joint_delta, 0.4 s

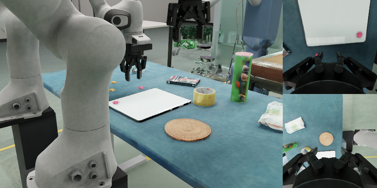R joints 0 -41 0 -153 -1 112 46, 333 -256 319, 1 -1 -100, -100 2 -1, 85. L joints 1 7 -11 -148 3 155 33, 438 169 81, 0 0 -100, -100 2 0, 50. Camera -265 -823 449, 56 75 -35, 80 -60 0

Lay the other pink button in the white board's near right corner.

L522591528617519472539499
